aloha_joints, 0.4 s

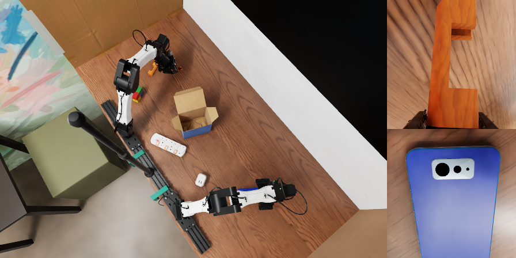R joints -26 125 101 -65 -2 7, 381 -432 68, 1 1 -100, -55 -83 -1, 94. L joints 29 121 94 -55 30 -34, 421 391 97, 36 -36 -86, 78 -40 49, 27. Camera 56 -272 1349, 19 24 -95, 81 -59 1
[0.506, 2.104, 1.646, -0.952, 0.522, -0.597, 0.28, -0.455, 2.187, 1.760, -1.143, -0.027, 0.129, 0.99]

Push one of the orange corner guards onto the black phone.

[0.551, 2.208, 1.819, -1.111, 0.611, -0.905, 0.00, -0.455, 2.187, 1.760, -1.143, -0.027, 0.129, 1.00]
